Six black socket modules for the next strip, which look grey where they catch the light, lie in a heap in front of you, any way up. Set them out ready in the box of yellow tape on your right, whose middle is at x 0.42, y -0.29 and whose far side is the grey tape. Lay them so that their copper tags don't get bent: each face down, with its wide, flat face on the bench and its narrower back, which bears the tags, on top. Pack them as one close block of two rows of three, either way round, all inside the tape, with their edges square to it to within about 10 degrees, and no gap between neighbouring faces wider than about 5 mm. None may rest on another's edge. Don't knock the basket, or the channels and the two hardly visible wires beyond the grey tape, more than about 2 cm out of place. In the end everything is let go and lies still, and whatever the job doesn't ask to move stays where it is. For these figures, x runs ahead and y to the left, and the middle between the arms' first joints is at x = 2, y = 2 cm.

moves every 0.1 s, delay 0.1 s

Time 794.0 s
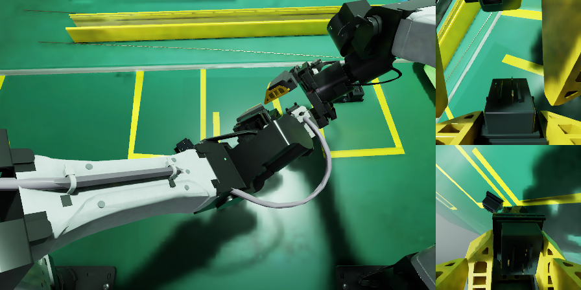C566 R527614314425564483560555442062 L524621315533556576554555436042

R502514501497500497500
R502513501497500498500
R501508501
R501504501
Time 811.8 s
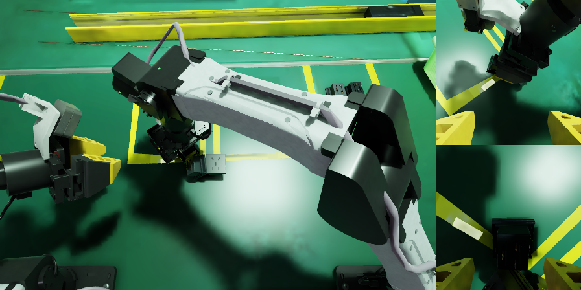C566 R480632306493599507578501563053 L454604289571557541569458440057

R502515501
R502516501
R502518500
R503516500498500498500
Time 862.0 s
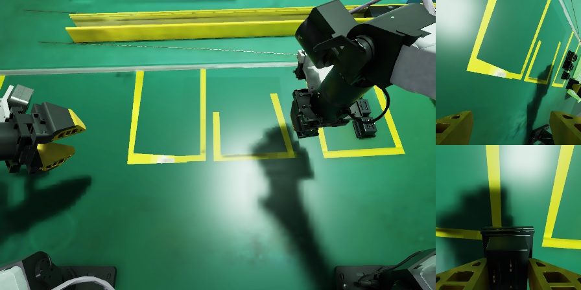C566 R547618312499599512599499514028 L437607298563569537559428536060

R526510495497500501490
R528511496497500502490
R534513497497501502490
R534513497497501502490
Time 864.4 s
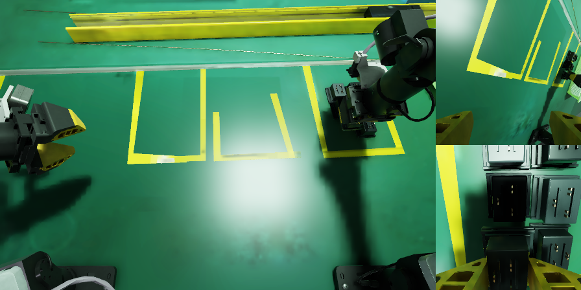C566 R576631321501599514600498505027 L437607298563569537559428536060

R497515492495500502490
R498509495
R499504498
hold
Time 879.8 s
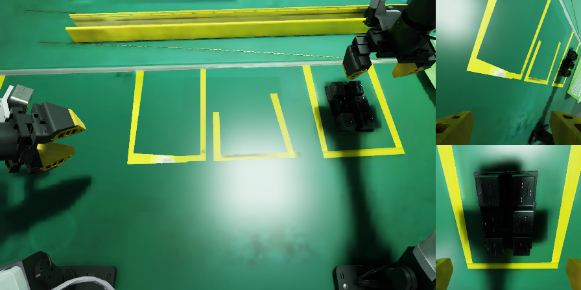C566 R582614338499600498600501504088 L437607298563569537559428536060

hold
hold
hold
hold
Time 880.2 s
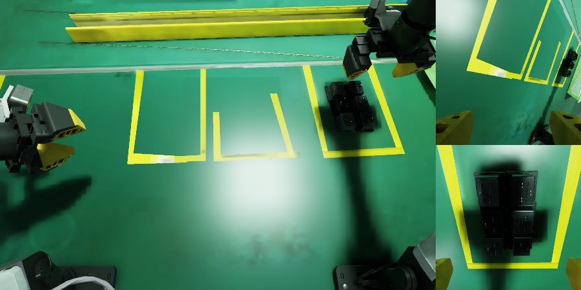C566 R582614338499600498600501504088 L437607298563569537559428536060

done
